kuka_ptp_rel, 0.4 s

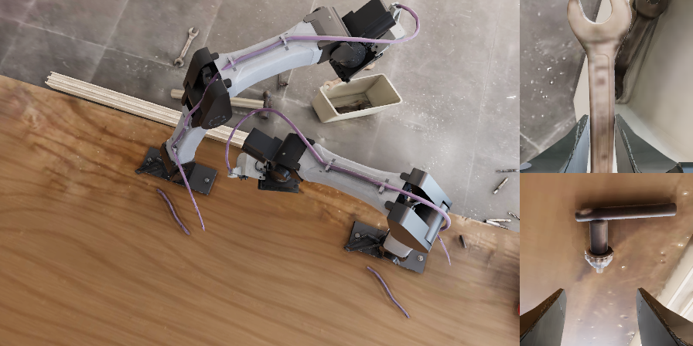R joints 78 106 78 -58 -3 -27, 71 6 61, -4 8 -100, 96 27 -2, 42. L joints -45 119 118 -55 -1 -3, 355 -45 180, 42 -38 -83, -67 -75 1, 15. Camera -110 22 920, 20 7 -98, 34 -94 0

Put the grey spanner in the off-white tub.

R: PTP_REL {A1 0.08, A2 0.04, A3 0.04, A4 -0.18, A5 0.10, A6 0.09}
L: PTP_REL {A1 -2.22, A2 1.73, A3 0.36, A4 1.70, A5 1.59, A6 2.55}
L: GRIP(0.0)
